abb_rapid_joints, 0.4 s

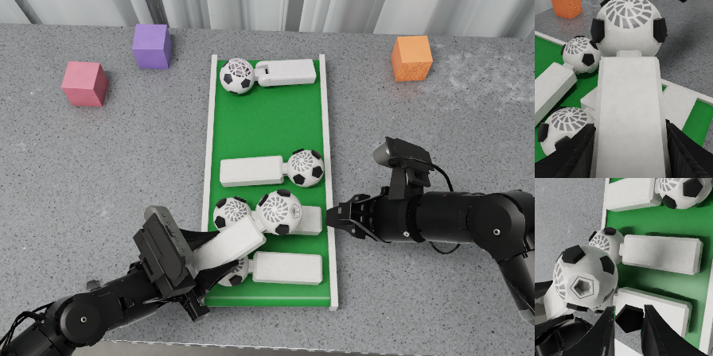R joints 17 74 -73 36 65 14, 250 -86 191, 24 66 -71, 13 -74 -66, 18. L joints -39 57 -35 -59 20 64, 210 78 147, 49 -75 -45, -84 -54 -1, 44. Camera -1 0 850, 42 2 -91, 3 -100 -1
T_ROB_R: MoveAbsJ [16.6,74.2,-72.9,35.9,64.6,13.9], vmax, fine, tool0;
T_ROB_R: g_MoveTo 17.7;
T_ROB_L: MoveAbsJ [-38.6,57.2,-35.1,-59.1,20.4,63.5], vmax, fine, tool0;
T_ROB_L: g_MoveTo 43.9;

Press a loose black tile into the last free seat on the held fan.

T_ROB_R: MoveAbsJ [19.0,76.6,-75.9,40.4,61.9,15.3], vmax, fine, tool0;
T_ROB_R: g_MoveTo 13.2;
T_ROB_L: MoveAbsJ [-38.4,57.8,-35.4,-60.5,20.8,64.8], vmax, fine, tool0;
T_ROB_L: g_MoveTo 0.0;
